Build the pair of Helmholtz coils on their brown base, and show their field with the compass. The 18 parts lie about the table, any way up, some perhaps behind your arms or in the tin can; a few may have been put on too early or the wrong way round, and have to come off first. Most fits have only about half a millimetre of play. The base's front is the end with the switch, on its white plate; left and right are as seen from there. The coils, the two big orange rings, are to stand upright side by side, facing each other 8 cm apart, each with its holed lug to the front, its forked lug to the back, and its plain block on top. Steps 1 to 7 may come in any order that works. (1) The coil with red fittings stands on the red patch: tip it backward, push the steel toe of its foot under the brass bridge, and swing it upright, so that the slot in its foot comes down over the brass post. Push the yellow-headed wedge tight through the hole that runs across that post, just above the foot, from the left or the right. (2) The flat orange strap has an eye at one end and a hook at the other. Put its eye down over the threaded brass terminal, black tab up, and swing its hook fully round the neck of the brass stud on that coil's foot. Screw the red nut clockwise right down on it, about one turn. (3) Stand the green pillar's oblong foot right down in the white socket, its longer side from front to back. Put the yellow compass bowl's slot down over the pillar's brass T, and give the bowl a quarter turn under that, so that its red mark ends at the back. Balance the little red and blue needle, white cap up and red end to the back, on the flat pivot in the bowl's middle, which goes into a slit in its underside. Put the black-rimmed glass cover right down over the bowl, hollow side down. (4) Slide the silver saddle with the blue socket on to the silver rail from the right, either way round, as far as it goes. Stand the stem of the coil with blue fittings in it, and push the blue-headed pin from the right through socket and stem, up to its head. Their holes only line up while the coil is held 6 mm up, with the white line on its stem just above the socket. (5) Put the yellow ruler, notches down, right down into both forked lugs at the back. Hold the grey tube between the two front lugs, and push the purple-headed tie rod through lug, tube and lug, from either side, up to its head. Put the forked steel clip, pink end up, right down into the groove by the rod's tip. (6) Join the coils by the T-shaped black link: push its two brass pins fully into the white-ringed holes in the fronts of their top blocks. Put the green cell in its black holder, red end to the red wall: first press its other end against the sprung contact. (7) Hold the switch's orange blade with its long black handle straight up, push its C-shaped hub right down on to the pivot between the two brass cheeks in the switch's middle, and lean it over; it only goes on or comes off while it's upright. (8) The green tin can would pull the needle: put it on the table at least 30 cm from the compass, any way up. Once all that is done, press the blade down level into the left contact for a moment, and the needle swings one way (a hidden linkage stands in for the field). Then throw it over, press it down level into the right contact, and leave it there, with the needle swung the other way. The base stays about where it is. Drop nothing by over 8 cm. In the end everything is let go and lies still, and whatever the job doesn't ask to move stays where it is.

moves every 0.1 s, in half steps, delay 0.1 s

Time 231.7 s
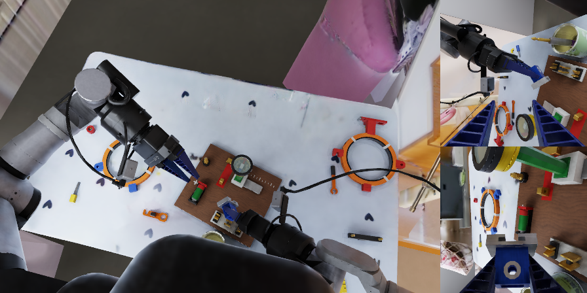C569 R507698283438553558554582484034e604629213 L486664294567545442451586510046e400628279

L483476508530510479500
L483480508528510481500
L484482510528512481500
L486484510531512482500
